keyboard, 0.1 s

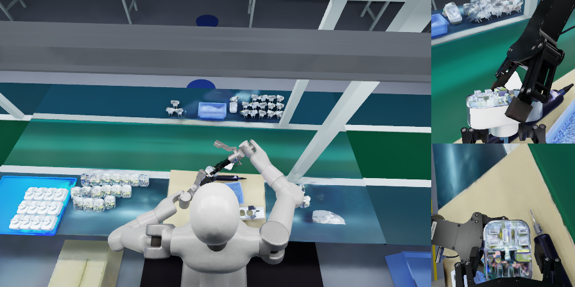R 2 1226 586, -75 63 -21, 25 56 79, 71. L -15 1258 570, 54 34 77, 82 -1 -57, 34. Camera 1383, 1 84 54, 100 -1 0

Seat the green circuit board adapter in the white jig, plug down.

R> w1 x23 L> x15
